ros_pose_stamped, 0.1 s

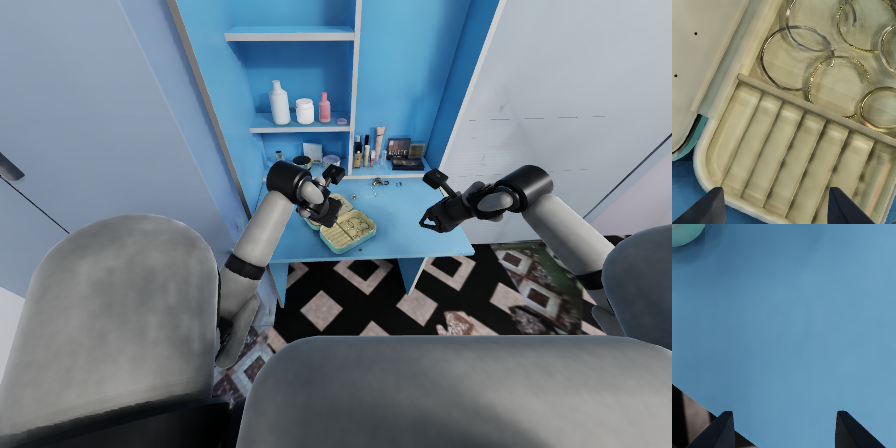R 510 -187 115, 45 35 -82, 62 -79 0, 34. L 526 75 115, 48 -30 -82, -53 -85 0, 34. Base. Camera 62 61 563, 70 0 -72, 0 -100 0
right_pose: {position: {x: 0.5098, y: -0.1867, z: 0.1148}, orientation: {x: -0.902, y: -0.311, z: -0.284, w: 0.099}}
right_gripper: {position: 0.0342}
left_pose: {position: {x: 0.5265, y: 0.0751, z: 0.1146}, orientation: {x: 0.918, y: -0.262, z: 0.286, w: 0.079}}
left_gripper: {position: 0.0335}
base: {forward: 0.0000, left: 0.0000, turn_left: 0.000}

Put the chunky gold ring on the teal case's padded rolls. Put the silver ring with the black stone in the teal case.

right_pose: {position: {x: 0.5097, y: -0.1867, z: 0.1150}, orientation: {x: -0.902, y: -0.311, z: -0.284, w: 0.099}}
right_gripper: {position: 0.0349}
left_pose: {position: {x: 0.5262, y: 0.0751, z: 0.1144}, orientation: {x: 0.919, y: -0.261, z: 0.286, w: 0.079}}
left_gripper: {position: 0.0338}
base: {forward: 0.0092, left: 0.0016, turn_left: 0.000}
